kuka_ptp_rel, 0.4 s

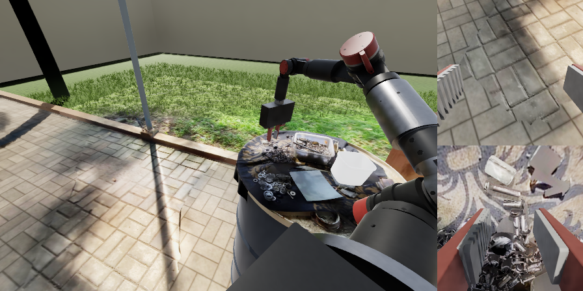R joints 26 49 -63 -35 138 83 -10, 493 -674 49, 0 0 -100, -17 -98 0, 30. L joints -89 -97 87 -56 36 7 -27, 548 406 -423, 74 3 -67, 1 -100 -3, 70. Torso joints 506. Base. Head -40 33. Camera 91 -31 483, 64 -53 -56, -64 -77 1

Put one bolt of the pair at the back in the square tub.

R: PTP_REL {A1 -0.69, A2 0.17, A3 0.02, A4 0.43, A5 0.20, A6 -0.33, A7 0.41}
R: GRIP(30.5)
SET_base({forward 0.0, left 0.0, turn_left 0.05})
